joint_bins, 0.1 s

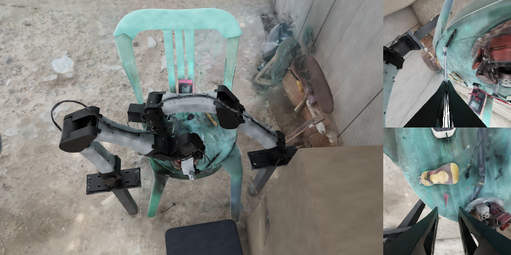R joints 74 140 127 -78 0 87, 128 122 52, -1 -1 -100, -23 -97 1, 39. L joints -93 80 40 -7 -22 113, 42 -29 95, 34 -64 -68, 41 76 -51, 5. Camera -434 94 1055, 51 -9 -86, -16 -99 1

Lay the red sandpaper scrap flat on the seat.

128 128 126 130 128 129 99 128 128 128 128 128 128 0
